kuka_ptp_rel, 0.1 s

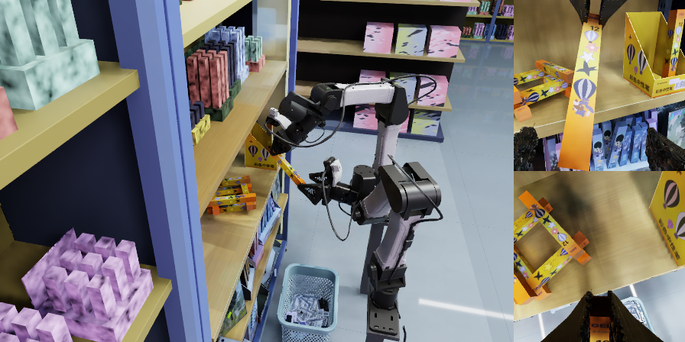R joints 33 93 97 -61 24 47, 369 -67 142, 63 -6 -77, -30 -94 -17, 14. L joints -65 80 21 60 -47 4, 255 -27 72, 95 -31 -1, -31 -95 -6, 78. Camera 147 1055 783, 21 -82 -53, -97 -24 0

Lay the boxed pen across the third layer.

R: PTP_REL {A1 0.02, A2 -0.15, A3 -0.06, A4 0.26, A5 0.00, A6 0.04}
R: GRIP(0.0)
L: PTP_REL {A1 1.07, A2 2.07, A3 1.02, A4 1.39, A5 1.03, A6 1.07}
L: GRIP(78.4)
